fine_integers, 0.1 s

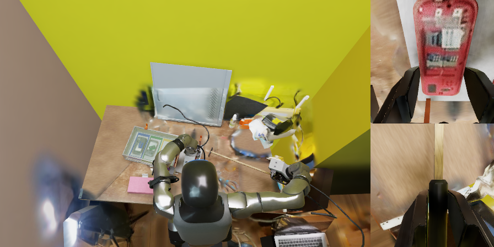R 158 -379 97, 13 26 -96, 88 -47 -1, 18. L 301 15 37, 6 -3 -100, 32 95 -1, 47. Camera -143 41 1156, 50 1 -87, -3 -100 -2
15836,-37857,9720,-25370,-15265,-3722,1807,30100,1529,3652,4978,30402,-342,4725

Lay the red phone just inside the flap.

15816,-37840,9691,-25381,-15259,-3707,0,30620,1752,3453,4828,30303,-229,267
